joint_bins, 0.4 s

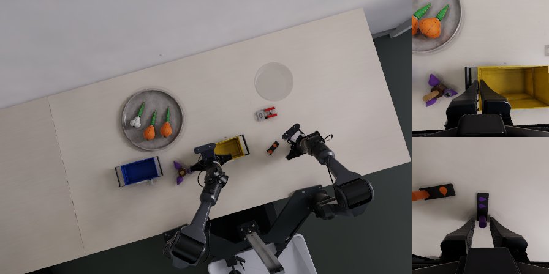R joints -2 102 -40 -1 34 -19, 248 -289 17, -1 0 -100, 40 -92 0, 32. L joints -43 106 -62 20 39 -57, 313 87 89, 34 1 -94, 2 -100 -1, 5. Camera 339 94 1481, 4 -1 -100, -28 -96 0

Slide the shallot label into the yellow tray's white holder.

128 128 128 128 128 128 84 128 128 128 128 129 128 0
